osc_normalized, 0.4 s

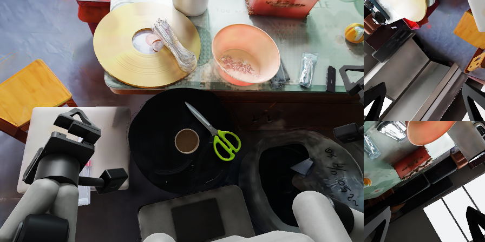R 322 -303 319, 87 -7 -50, 36 78 51, 89. L 325 303 293, 84 3 -54, -43 65 -63, 90. Camera 150 173 719, 34 -18 -92, -22 -97 11

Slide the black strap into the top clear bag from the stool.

[0.122, -0.162, -0.057, 0.367, 0.023, -0.282, -0.98, 0.115, 0.151, -0.150, -0.291, 0.106, 0.248, -0.99]
